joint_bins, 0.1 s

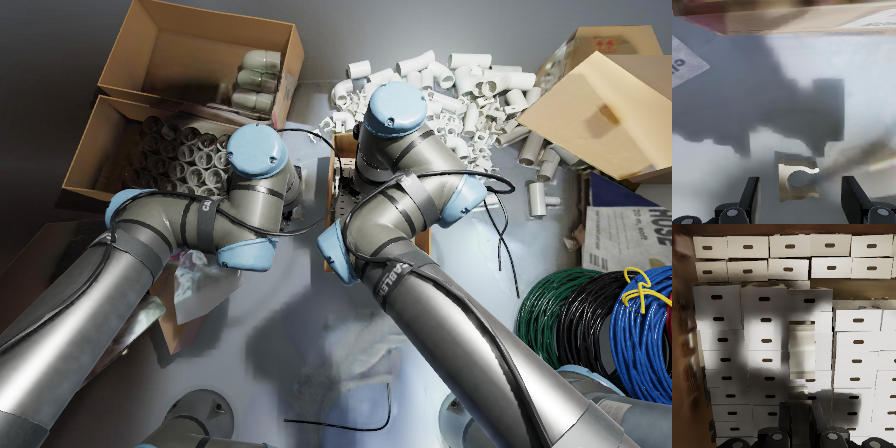R joints -53 -108 -104 -63 96 40, 496 -70 82, -12 1 -99, -7 -100 0, 14. L joints -98 -105 -114 -52 89 -84, 487 101 55, 0 0 -100, 97 -24 0, 56. Camera 330 5 730, 17 -1 -99, -1 -100 1

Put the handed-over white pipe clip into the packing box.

128 128 128 128 128 128 117 128 126 127 131 128 128 163
